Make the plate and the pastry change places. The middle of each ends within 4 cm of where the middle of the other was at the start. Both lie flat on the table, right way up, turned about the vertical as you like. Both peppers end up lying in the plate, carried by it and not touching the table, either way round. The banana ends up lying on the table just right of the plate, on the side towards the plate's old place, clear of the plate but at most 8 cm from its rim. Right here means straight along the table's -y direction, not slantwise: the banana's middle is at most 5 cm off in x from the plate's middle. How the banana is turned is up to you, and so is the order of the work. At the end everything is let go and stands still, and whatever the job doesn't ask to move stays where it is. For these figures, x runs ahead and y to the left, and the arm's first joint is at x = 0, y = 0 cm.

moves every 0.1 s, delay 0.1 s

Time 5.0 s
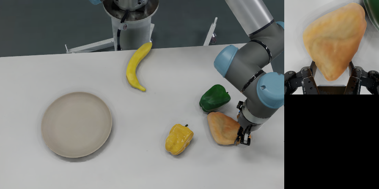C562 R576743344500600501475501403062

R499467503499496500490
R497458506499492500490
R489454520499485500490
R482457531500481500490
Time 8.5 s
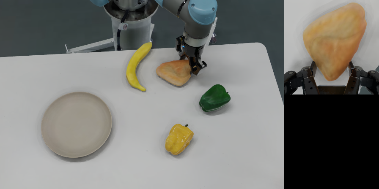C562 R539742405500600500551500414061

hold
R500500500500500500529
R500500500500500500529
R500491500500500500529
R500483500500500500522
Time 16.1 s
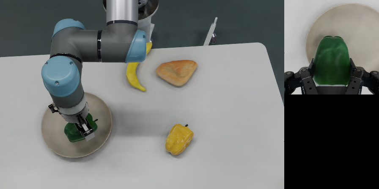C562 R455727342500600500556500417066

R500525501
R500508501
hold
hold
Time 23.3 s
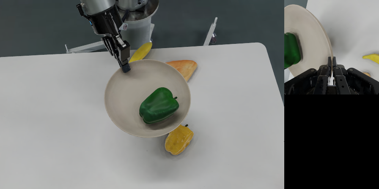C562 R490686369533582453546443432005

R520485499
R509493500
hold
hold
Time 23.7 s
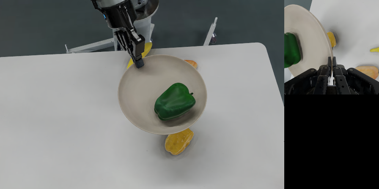C562 R497681368533582453546443432005

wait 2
R506506497
R523521489
R548542481501500501495
R571562478
R588574483
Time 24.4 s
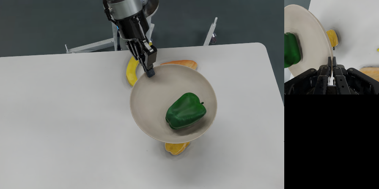C562 R508690364532582453547443432005

R595579493
R594577505
R582568514
R564554518499500499495
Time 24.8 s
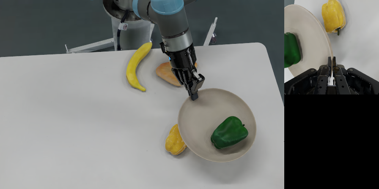C562 R541717362532583454547444432005

R540535514
R518517507
R504505502
hold
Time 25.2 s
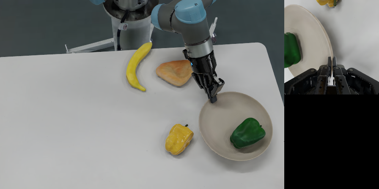C562 R555729367533582453546443432005

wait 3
R500511499
R500530499
R500538500
R499526501
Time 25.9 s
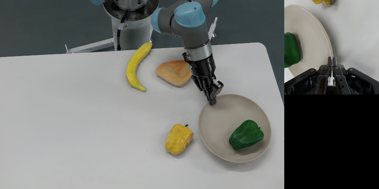C562 R555735367533582453546442433005

R499508500
hold
hold
hold
R499500500500500500540
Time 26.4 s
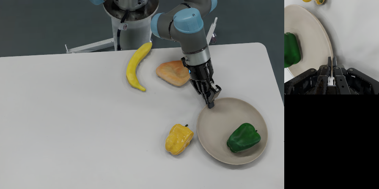C562 R555739367533582453546443433005

R500500500500500500540
R497493505500500500540
R495487508500500500540
R490476518505500503540
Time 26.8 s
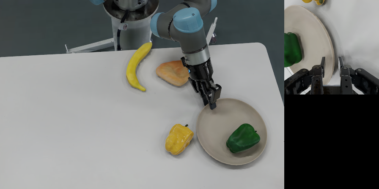C562 R555738367533582453546443433035

R487470523509500506540
R484463535515501510537
R484463541517501511525
R485466542519501512513
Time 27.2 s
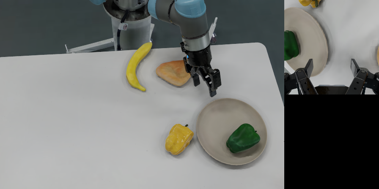C562 R549727377525590464550456425082

R486471537519501512500
R492483521512500508500
R497492509505500503500
hold
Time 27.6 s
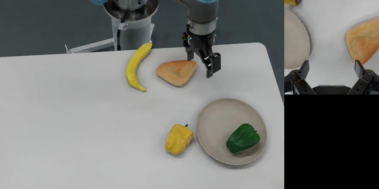C562 R545718388512598482554479419089

hold
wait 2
R495518516505501503500
R482550547515503510500
R476561561520504513500
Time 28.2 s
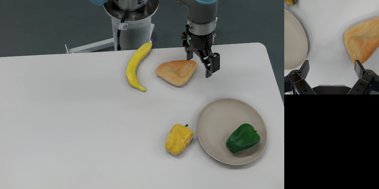C562 R543722392510599486554483417089

R484540541513503509500
R496511513504501503500
hold
hold
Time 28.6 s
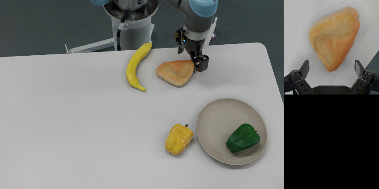C562 R538735405500600500552500414089

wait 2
R500509499
R500525500
R500532500
R499521501
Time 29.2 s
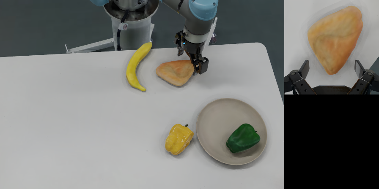C562 R539739404500600500552500415089

R499507500
hold
hold
hold
R500500500500500500460
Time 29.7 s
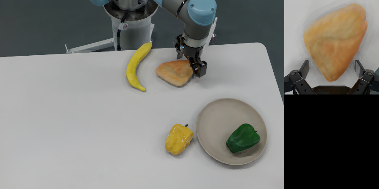C562 R538743405500600500552500415089

R500500500500500500460
R500500500500500500460
R500499500500500500460
R500499500500500500460
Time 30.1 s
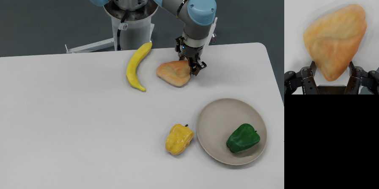C562 R538743405500600500552500415062

R500499500500500500460
R500492500500500500460
R500484500
R491474494
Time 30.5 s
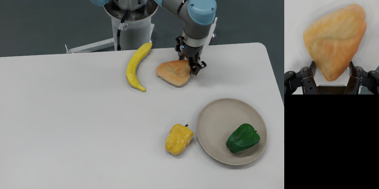C562 R538741405500600500552500415062

R483469489
R474469484500499500490
R473472483
R481484488
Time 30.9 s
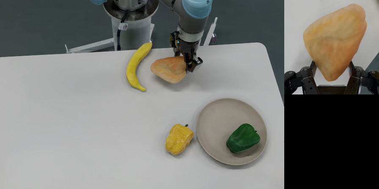C562 R530730400500600500553501415062

R493493495
hold
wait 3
R495500493
R481501476
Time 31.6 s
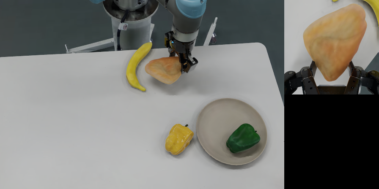C562 R528728398500600500553500415062

R458503451
R433506432500499500490
R409511422
R389515424
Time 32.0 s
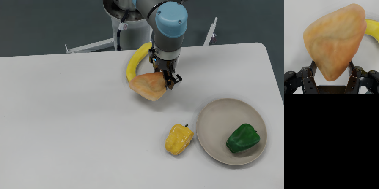C562 R507730377500600500554500416062

R378519434
R379521450500499499490
R397519467
R430514483
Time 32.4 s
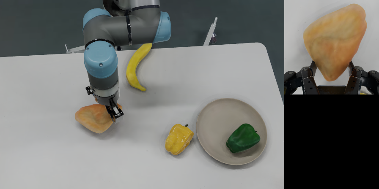C562 R469736357500600500554500416062

R468506493
R492502498
hold
hold
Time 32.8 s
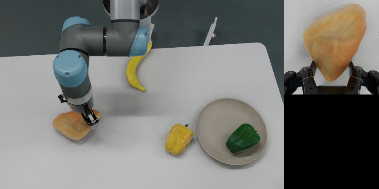C562 R457738354500600500554500416062

hold
R500505500
R500512500
R500515500
R500511501
R500504501
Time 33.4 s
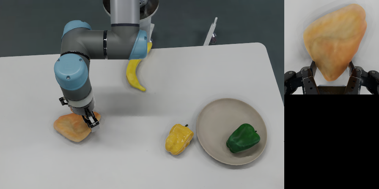C562 R457742354500600500554500416062

hold
hold
hold
R500500500500500500528
R500500500500500500528
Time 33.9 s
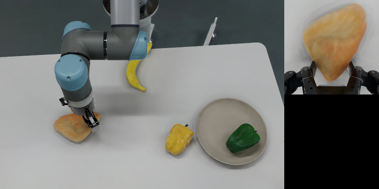C562 R457742354500600500554500416062

R500492500500500500528
R500485500500500500522
R500471500500500500510
R500463499
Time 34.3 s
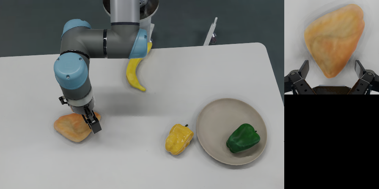C562 R457740355500600501554500416089

R500472499
R500487499
hold
hold
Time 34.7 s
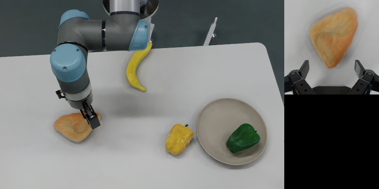C562 R457732354500600500554500416089

R514497492500497500500
R551493475500489500500
R602489458500479500500
R643486454500472501500
R600491472500480501500
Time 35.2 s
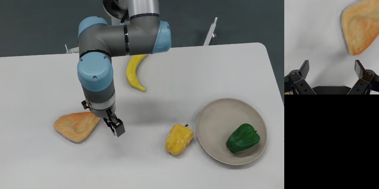C562 R480728345501600500568500426089

R602491482500481500500
R600492490500481500500
R606491492500481500500
R548498499500491501500
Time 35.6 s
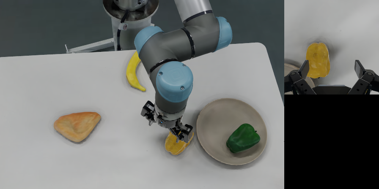C562 R521724338500600500585500447089

R511501500
hold
hold
hold
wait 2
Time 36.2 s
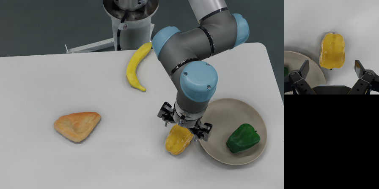C562 R528724338500600500587500451089

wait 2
R500514500
R500540500
R500551500
R499534501
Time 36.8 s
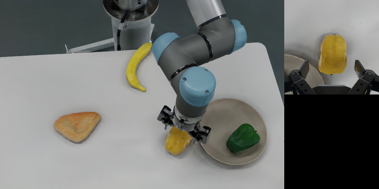C562 R528732338500600500587500451089

R500510500
hold
hold
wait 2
R500499500500500500460
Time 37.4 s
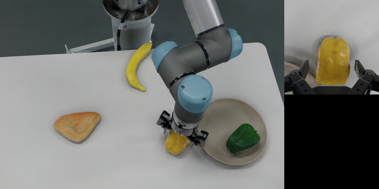C562 R528738338500600500587500451089

R500499500500500500460
R500499500500500500460
R500499500500500500460
R500499500500500500460
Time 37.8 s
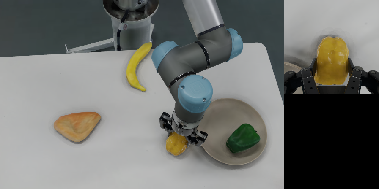C562 R528737338500600500587500451061

R500499501500500500460
R500491501500500500460
R501482501
R512471505500493499490
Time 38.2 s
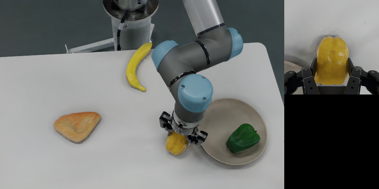C562 R528736338499600500587500451061

R524466510500487499490
R533466515500483499490
R535469516500484500490
R523481510500490500490
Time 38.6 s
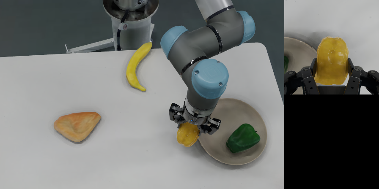C562 R538724343500600500594500467061

R510491504500495500490
hold
hold
hold
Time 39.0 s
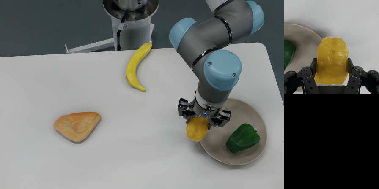C562 R541721344500600500596500471061

R524504509500497500490
R568512530500490500490
R587517541500488500490
R556513529500492500490
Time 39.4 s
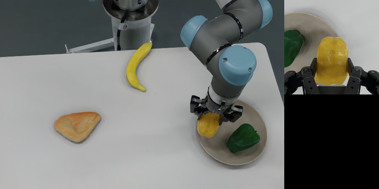C562 R554723350500600500597500477061

R517505509
R500502500
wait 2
R500512500
R500531500
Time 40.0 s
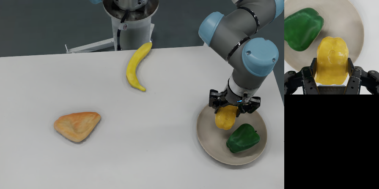C562 R563726355500600500598500482061

R499538500
R499525500
R500508500
hold
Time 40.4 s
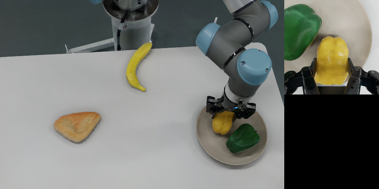C562 R563735355500600500598500482061

hold
hold
R500501500500500500515
R500500500500500500515
R500493500500500500515
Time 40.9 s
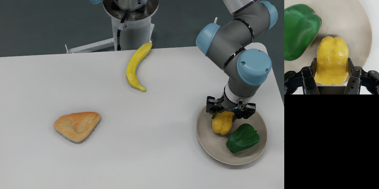C562 R563736355500600500598500482063

R500486501500500500511
R500472500
R500463500
R501472499
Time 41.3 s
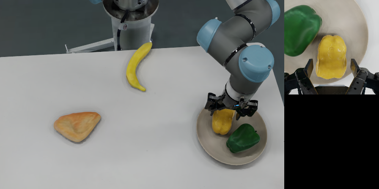C562 R563730355500600500598500482076

R500487500
hold
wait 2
R494498502
R476496509
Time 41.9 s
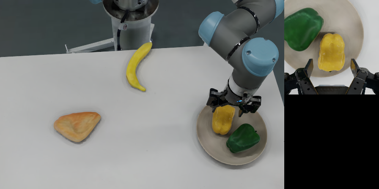C562 R563725355500600500598500482076

R450494520500501500500
R426494533500503500500
R410496546500504500500
R402500558500504500500
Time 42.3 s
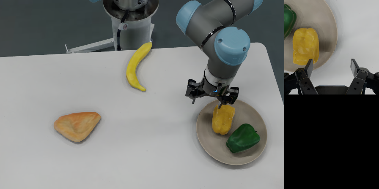C562 R544724363500600500598500480076

R401506567500503500500
R407512573500503500500
R417517573499503500500
R432518567499503500500
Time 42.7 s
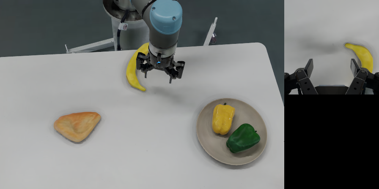C562 R509726387500600501597500476076

R449517554
R469512534500502500500
R486506515
R497501503
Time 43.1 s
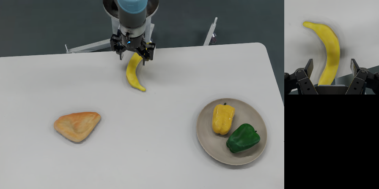C562 R491732405500600500596500473076

hold
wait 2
R500511500
R500530500
R500539501
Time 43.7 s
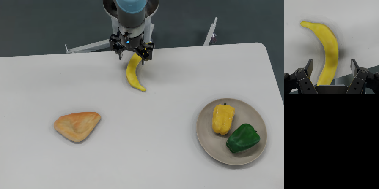C562 R491734405500600500596500472076

R500526501
R500508501
hold
hold
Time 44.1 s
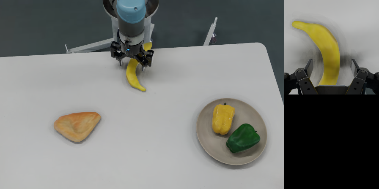C562 R491742405500600500596500472076

hold
R500501500500499500460
R500500500500499500460
R500500500500500500460
R500500500500500500460
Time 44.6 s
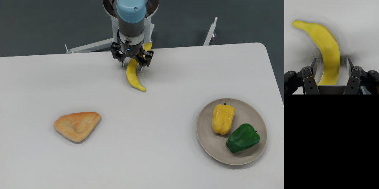C562 R491742406500600500596500473053

R500500500500500500460
R500499500500500500465
R500499500500500500471
R500499500500500500472
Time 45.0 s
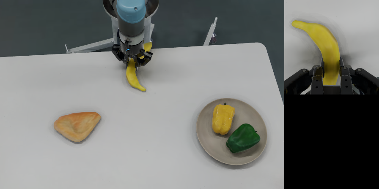C562 R491742406500600500596500473029

R500494499500500500472
R500489499500500500472
R500478500
R500472500
